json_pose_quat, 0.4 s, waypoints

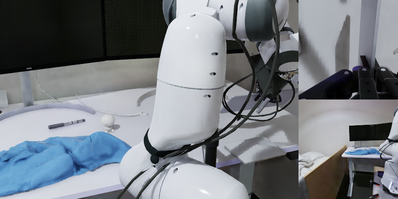R 564 -343 145, 62 20 -76, 72 23 65, 7. Camera -534 81 567, 93 -5 -36, -5 -100 0
{"arm": {"position": [0.564, -0.343, 0.145], "rotation": [0.204, 0.555, 0.756, 0.280], "gripper": 0.007}}

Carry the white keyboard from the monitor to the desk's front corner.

{"arm": {"position": [0.613, -0.331, 0.104], "rotation": [0.213, 0.547, 0.754, 0.294], "gripper": 0.000}}
